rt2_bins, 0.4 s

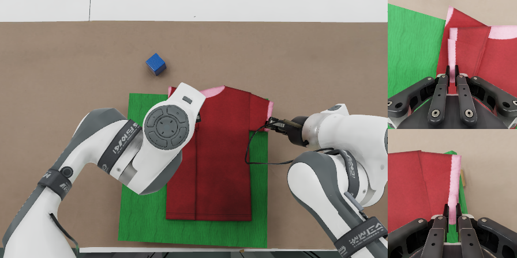R 533 -227 132, 24 35 -91, -23 -89 -40, 11. L 543 45 149, 18 3 -98, 21 -98 1, 12. Camera 431 -11 863, 12 1 -99, 0 -100 -1

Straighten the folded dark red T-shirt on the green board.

0 128 140 152 78 126 130 255 128 128 126 129 130 127 178
